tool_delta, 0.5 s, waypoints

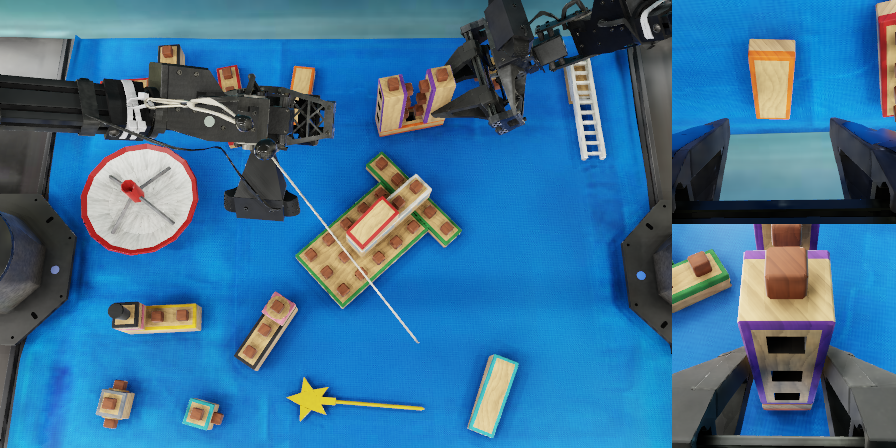R 127 740 412, -84 51 -17, -19 2 98, 31. L -83 716 380, 6 87 48, -100 2 9, 55. Camera 791, -2 95 30, 100 2 0

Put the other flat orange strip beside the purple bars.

R500500500500500500469 L477495518500497507501
